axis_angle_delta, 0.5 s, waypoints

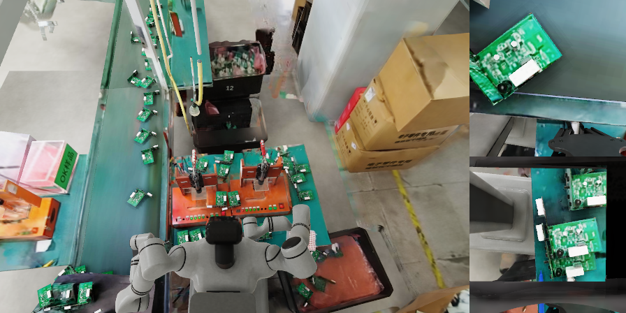R 143 -149 23, 2 -16 -99, 100 8 0, 12. L 99 275 23, 5 -21 -98, 98 19 1, 12. Camera -129 -21 1466, 47 -1 -88, -1 -100 1

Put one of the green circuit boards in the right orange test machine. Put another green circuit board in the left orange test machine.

right position: 1.8 0.0 7.6; rotation: 0.46 0.49 0.74 0.3; gripper: 0.0
left position: 1.2 0.1 9.4; rotation: -0.25 0.56 -0.79 5.6; gripper: 0.0
